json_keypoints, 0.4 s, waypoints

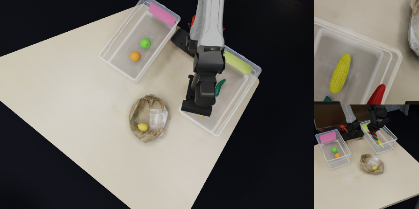R 160 114 147, 23 13 -96, 42 -91 -2, 16. Camera 421 134 1092, -13 -10 -99, -61 79 0
{"arm": {"points": [132.3, 98.5, 262.5, 152.4, 130.6, 147.2, 167.5, 97.8, 146.3]}}

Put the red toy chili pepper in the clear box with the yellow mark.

{"arm": {"points": [-7.9, 161.8, 223.8, 37.1, 184.1, 114.4, 41.2, 163.5, 113.9]}}
